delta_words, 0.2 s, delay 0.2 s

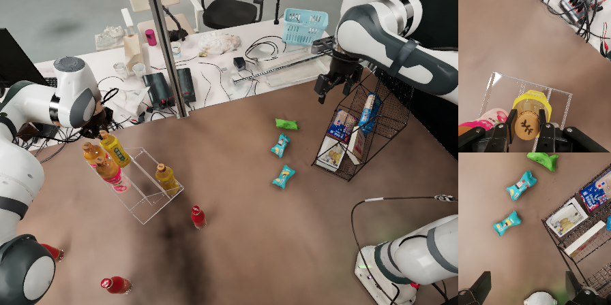R 345 597 583, 8 99 -15, 93 -2 36, 88. L -475 745 549, -20 97 9, 45 1 89, 30. Camera 1047, 0 85 53, 100 0 0

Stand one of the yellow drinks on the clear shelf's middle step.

L down 17 away 5 tipaway 0 close 30
